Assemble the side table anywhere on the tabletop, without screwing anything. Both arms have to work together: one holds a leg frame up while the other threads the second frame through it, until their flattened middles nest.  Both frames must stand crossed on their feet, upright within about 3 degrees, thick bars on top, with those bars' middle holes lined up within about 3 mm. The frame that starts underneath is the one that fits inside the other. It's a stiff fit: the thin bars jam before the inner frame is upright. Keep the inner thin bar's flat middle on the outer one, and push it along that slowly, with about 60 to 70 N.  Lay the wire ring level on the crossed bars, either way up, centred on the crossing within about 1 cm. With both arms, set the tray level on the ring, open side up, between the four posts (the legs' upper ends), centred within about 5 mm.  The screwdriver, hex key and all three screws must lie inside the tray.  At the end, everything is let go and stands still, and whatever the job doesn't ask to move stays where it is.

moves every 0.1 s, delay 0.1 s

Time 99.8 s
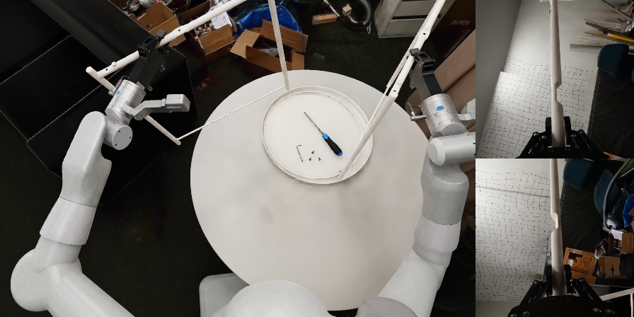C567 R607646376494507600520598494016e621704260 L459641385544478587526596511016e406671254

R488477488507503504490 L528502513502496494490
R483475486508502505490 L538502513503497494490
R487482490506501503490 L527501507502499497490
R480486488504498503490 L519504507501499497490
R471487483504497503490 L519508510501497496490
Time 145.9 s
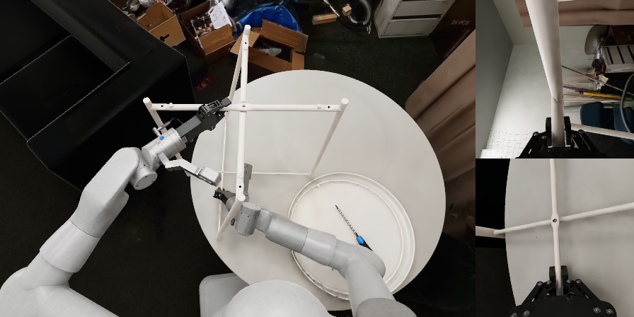C567 R485775330465574557589545496007e583727261 L496659349579492560506600505016e399674244

R504500500 L501505501
R508500500 L503505501499500501490
R510500501 L505504501
R510500501 L506504500499500502490
R509500502 L504504500
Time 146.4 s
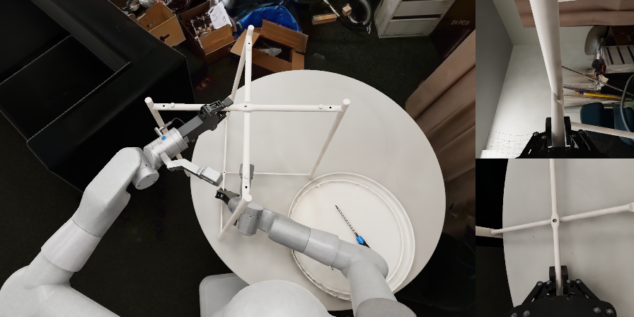C567 R487775329465574557589545497007e585727261 L497659349579492560506600505016e399674245

R508501502 L504503500
R508501501 L504503501499499502490
R507501501 L504503501
R507501501 L504503501
R507501501 L504503501500500502490
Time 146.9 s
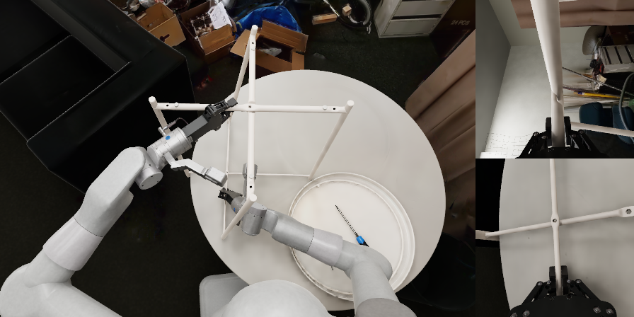C567 R489775330465574557589545497007e587726261 L500659349579494560504600505016e400673246

R506501501 L503503501
R504501501 L500503501
R503501501 L499504501
R502501501 L499504502
R502501501 L499504502
R502501500 L498504501
L499503501
L499503501
L499503501
L500503501
L500502501
L499502501
L499502500
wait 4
R502500500500500502494
R502500499500500505494
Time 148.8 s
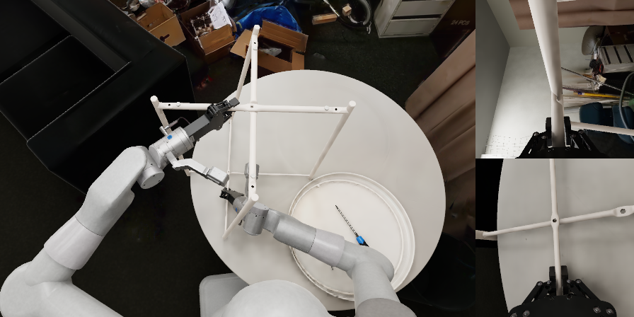C567 R491775330464574557589546497007e588726260 L501659349580494560503600506016e400673247

R503500499500500506494
R504500499500501506494
R504502499499501503494 L501500500
R504505498 L500499500
R503505498 L500499499
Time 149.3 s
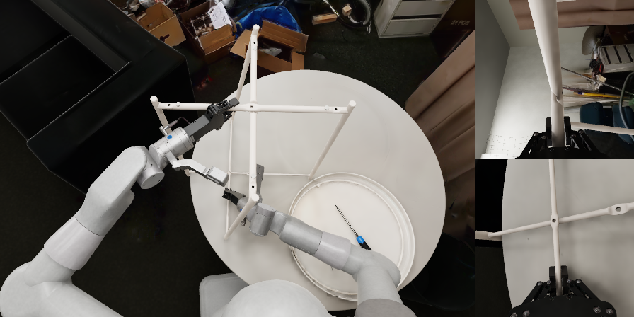C567 R491775330458570557585553496007e592727258 L501659348580494560503600506016e400673247

R504507498499500497494 L500498499
R505509497498500495494 L501497500
R505510497498501495494 L501496500
R504510497498501495494 L501497499
R504510497498500494494 L501497499
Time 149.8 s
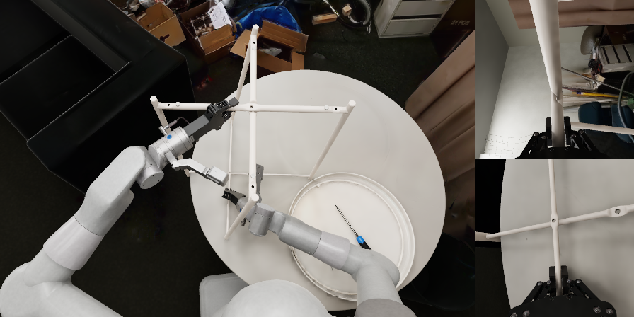C567 R492775330460572558586551496007e591727258 L500659349579495561502600505016e400673246

R504509497498500493494 L501497499
R503509497498500493494 L501497499
R503509497498500495494 L501497499
R503509497498500497494 L501497499
R503509497 L501497499
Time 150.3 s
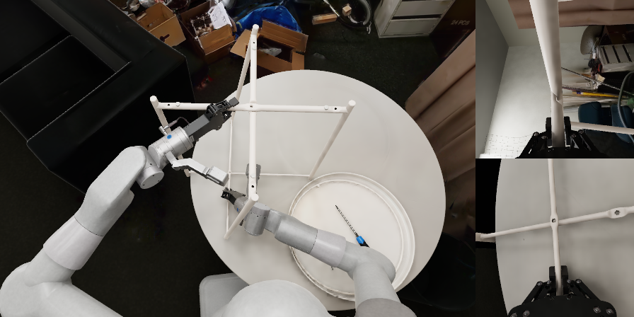C567 R492775330465574557589545496007e589726260 L500659349579495561502600505016e400673246

R503509497 L501498500
R503509496 L501498500
R504509496 L500498499
R504509496 L500498500
R503509496 L500498500
R503509496 L500498500
R503509496 L500498500
R503509496
R504509496
R504509496
R502509496498500497494
R501509496498500496494
R501509496498499496494
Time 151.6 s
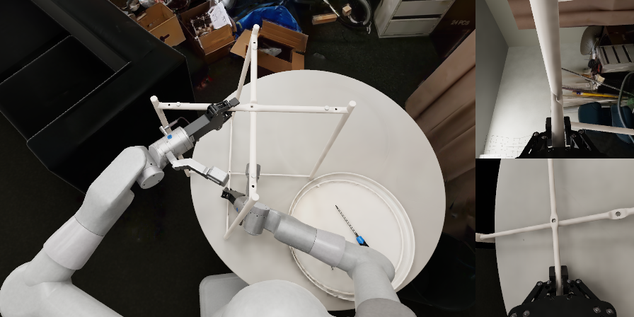C567 R492775330466574557589545495007e588726260 L501659348580495560502600505016e400673247

R500509495498499496494
R500509495498500496494
R499509494498500495494
R499509494498499496494
R500509494
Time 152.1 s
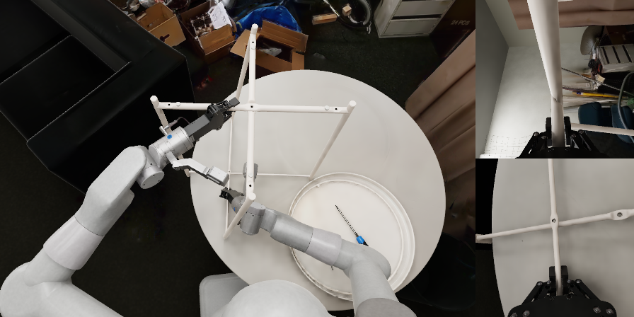C567 R491775330470576558591540495007e586726261 L501659348580495560502600505016e400673247

R500509494
R500509494
R500509494
R500509494
R500509494
R500509494
R500509494
R500509494
R501509494
R501509494
R500509494
R500509494 L500502500
R501509494 L500505500
R501509494 L500507500499500501490
R500509494 L500508500
R501507495 L500508500
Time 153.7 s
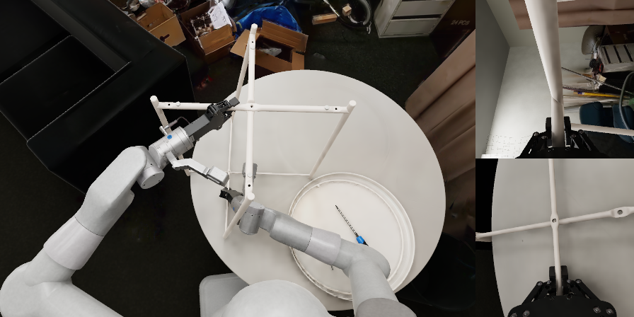C567 R491775330470576558592540495007e585726262 L501659348580495560502600506016e400673247

R502505496499500499494 L500508500
R502505496 L500507500
R502503496 L500507500
R502501496499500500494 L500507500
R501502497 L500507500
R500502497 L500507501
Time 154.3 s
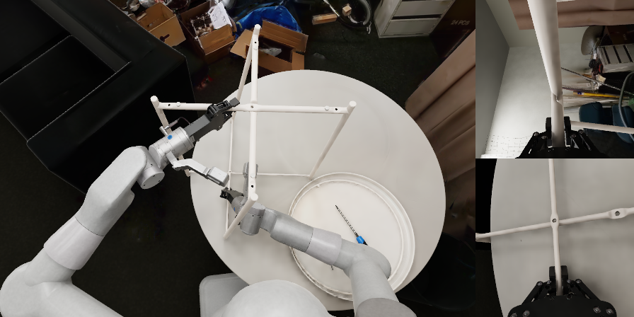C567 R492775330470576558592540495007e586726261 L501659348580495560502600505016e400673247

R500502498 L500506501
R500502498 L500506501
R499502498 L500506501
R499502498 L500505501
R500502498 L500505501
R500502498 L500505501
R500502498 L499504500
R500502498 L499504500
R500502498 L500504500
R500502498 L500504500
R500502498 L500504500
R500502498 L500504500
R500502498 L499504501
R500501498500500502494 L500503500
R500500498500499505494 L500501499
R500500498500499507494
R501500498501500507494
R502499498501500506494
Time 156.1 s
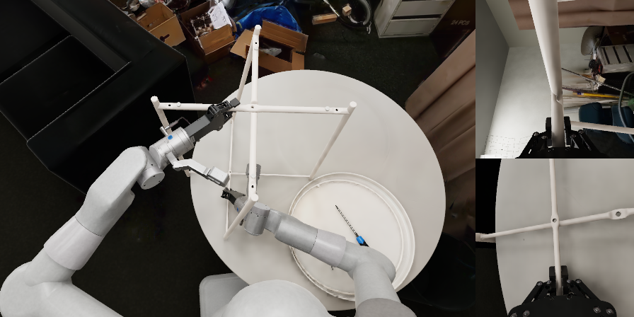C567 R492775330464573557588547496007e589726260 L501659348580495560502600505016e400673247

R503499499500499506494
R503500500500500504494 L499502501
R502500500 L499502501
L499502501
L499502501
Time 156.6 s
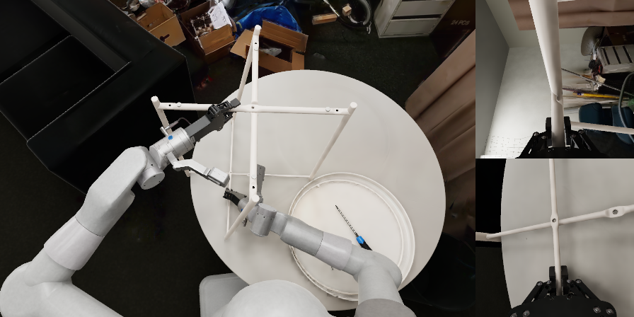C567 R492775329458571557585553496007e593727257 L501659348580495560502600505016e400673247

L499502501
L499502501
L499502501
L499502501
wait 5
L499502502
L499502504
L500502503
L500502502
L499502502
L499502501
L499502501
L500502501
L500502501
L499502501
L499502501
L500502501
L500502501
L499502501
L499502501
R502500500
R503501500 L500502501
R504502501 L500502501
R505502501 L499502501
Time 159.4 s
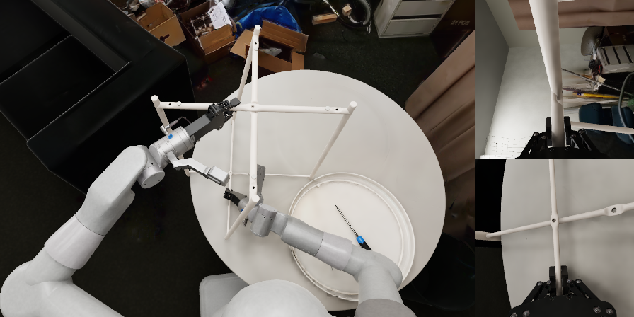C567 R492775329458570557585553496007e593727257 L501659348580495560502600505016e401673247

R506502501 L499502501
R507502501500501498494 L500502501
R507502502 L500502501
R506503502 L500502501
R506503502 L500502501
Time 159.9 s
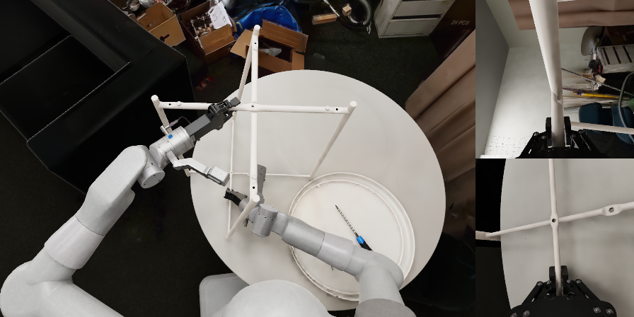C567 R493775329458570557585553496007e594727257 L501659349580495560502600505016e401673247

R506502502 L500502501
R506502502 L499502501
R506503502 L499502501
R505503502 L500502501
R505502502 L500502501
R505502502 L500502501
R505503502 L499502501
R505503502 L499502501
R505502502 L500502501
R505502502 L500502501
R505503502 L500502501
R505503502 L499502501
R505502502 L499502501499500501515
R505502502 L500502501499500501515
R505503502 L500501501500499500513
R505503502 L500497500
R505502502 L502496498
R505502502 L501497498
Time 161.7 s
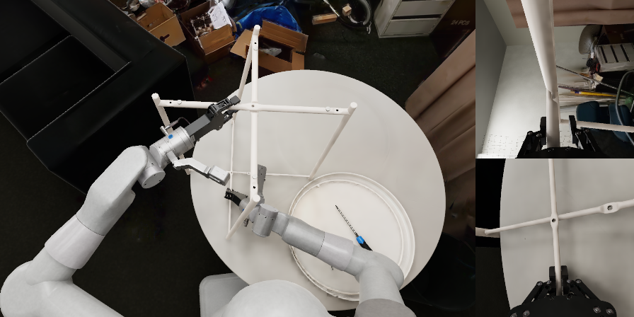C567 R493775329458570558585553496007e594727257 L501660349579496561502600504030e400673247

R505503502 L501497499
R505503502 L500497499
R505502502
R505502502 L488499491
R505503502 L476501482
R505503502 L477502485
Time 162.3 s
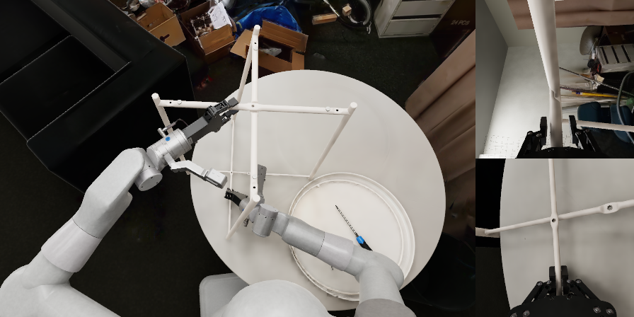C567 R493775329458570558585553496007e594727257 L498660346579496561502600505030e399673244

R505502502 L487506490494498497500
R505502502 L492509491489495493500
R505503502 L497513494487493492500
R505503502 L502515496485493491500
R505502502 L505517497485494490500
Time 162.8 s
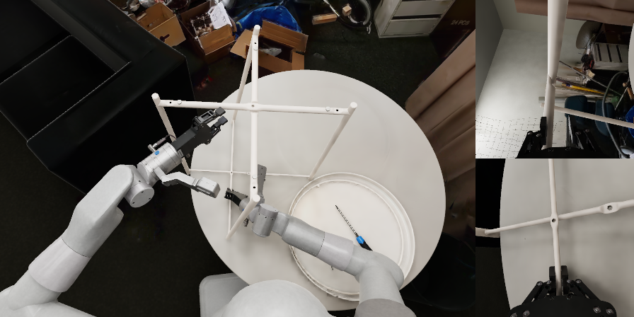C567 R493775329458570558585553496007e594727257 L492663342574497568513599490030e395674236

R505502502 L505519498485494490500
R505503502 L505522500485493490500
R505503502 L506523500485493490500
R505502501 L506528501485493490500
R505502501 L505531503485494490500
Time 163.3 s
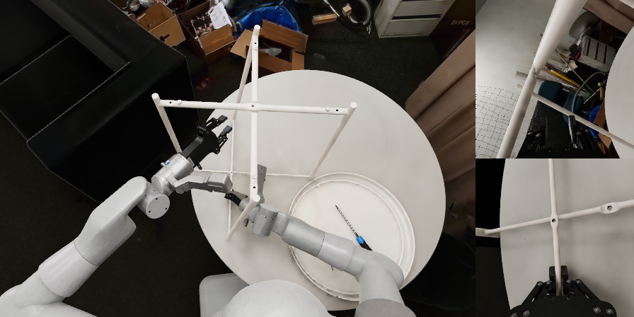C567 R493775329458570558585553496007e594727257 L494673342564504577535588467030e395677236

R505503502 L504535504485494491500
R504503502 L503537505485494491500
R504502501 L503525503490496494500
R504502501 L502526504492496495500
R504503501 L500532506490495493500
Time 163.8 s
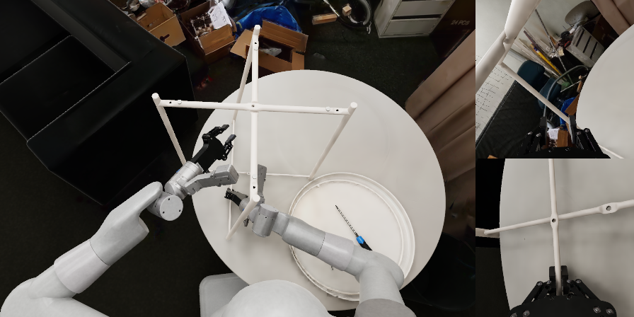C567 R493775329458570558585553496007e594727257 L495688345557512581551572454030e398682239

R504503501 L501535506489496493500
R504502501 L500535507490496494500
R504502501 L499538508490496494500
R504503501 L499540507489495494500
R504503501 L500527504493497496500
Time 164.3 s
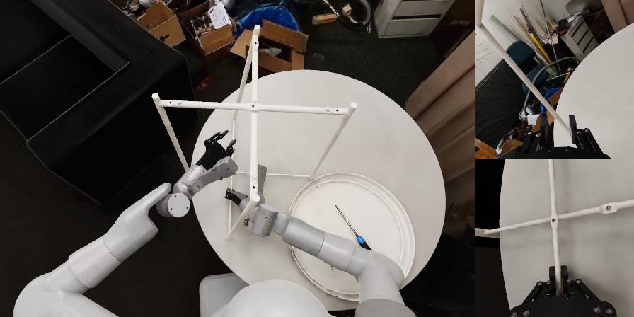C567 R493775329458570558585553496007e594727257 L495705348552519583563556447030e401688241

R504502501 L501526504493497496500
R504502502 L499533507491496494500
R504503502 L499539508490496494500
R504503501 L499526505494497496500
R504502501 L500525504493497495500
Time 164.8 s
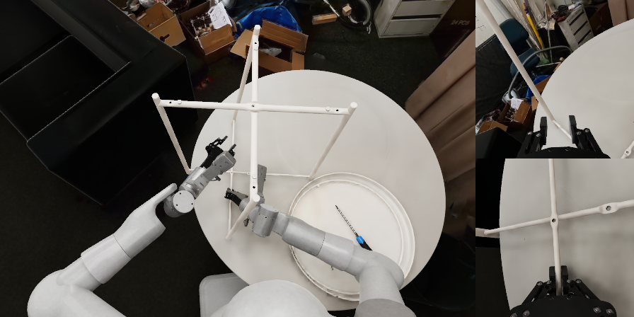C567 R493775329458570558585553496007e594727257 L494719352549526583571543445030e404694243

R504502501 L499533506490496493500
R504503501 L498535508489495494500
R504503501 L499535508489495493500
R504502501 L499535508488494492500
R504502501 L499529505490495494500
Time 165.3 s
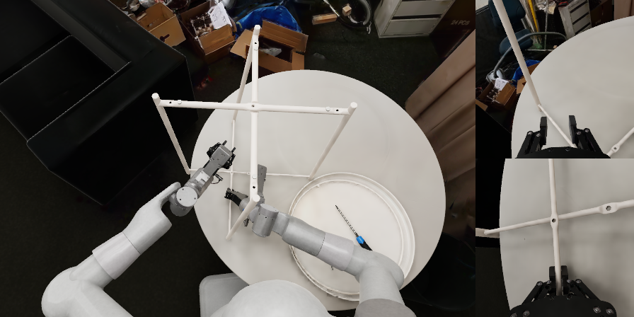C567 R493775329458570558585553496007e594727257 L494735355546535582580523445030e408700245

R504503501 L499528506489495493500
R504503501 L498533507486494491500
R504502501 L499534506485493490500
R504502501 L499531506485493490500
R504503501 L500528505484493490500
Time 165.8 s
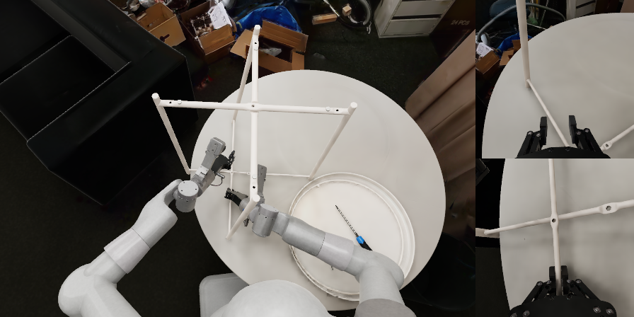C567 R493775329458570558585553496007e594727257 L493750358544546577588498452030e414706247

R504503501 L500524504485493490500
R504502501 L500513503492496494500
R504502501 L499512502491495494500
R504503501 L500514502487494492500
R504503501 L500511502491496495500
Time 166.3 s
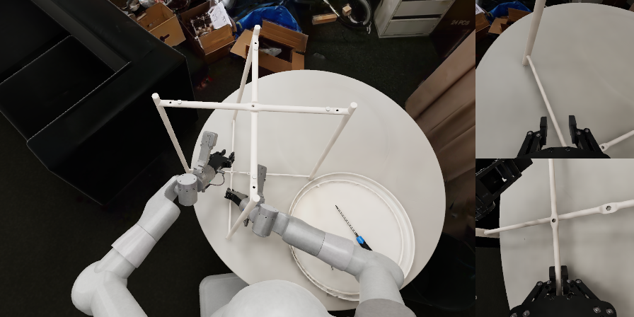C567 R493775329458570558585553496007e594727257 L493760360544556570590474464030e419710249

R504502501 L500509502492496495500e509508501
R504502501 L500510501490495493500e510508501
R504503501 L501509501490495493500
R504503501 L500508501491496494500
R504502501 L501506500490495493500
